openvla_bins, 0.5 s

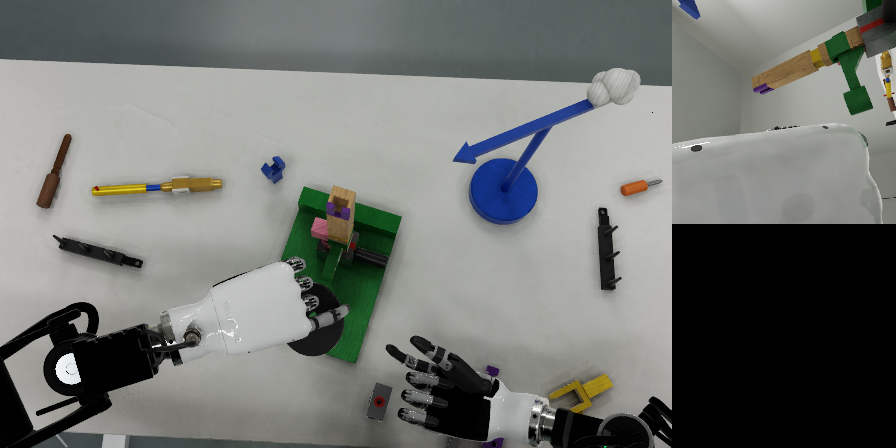R 77 139 801, -60 -79 -8, -51 31 80, 42, tips -42 124 185, -41 182 195, -48 131 147, -67 136 137, -87 143 129. L -27 107 788, 50 17 85, 84 -31 -44, 83, tips 16 87 193, 14 193 196, 28 130 154, 49 134 148, 71 139 144. Camera 956, 0 -30 -96

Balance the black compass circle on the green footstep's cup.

81 126 131 55 86 142 134 128 128 128 128 128 128 128 128 128 128 128 128 128 128 128 128 128 128 128 128 128 93 128 128 128 128 128 128 128 128 128 128 128 128 128 128 128
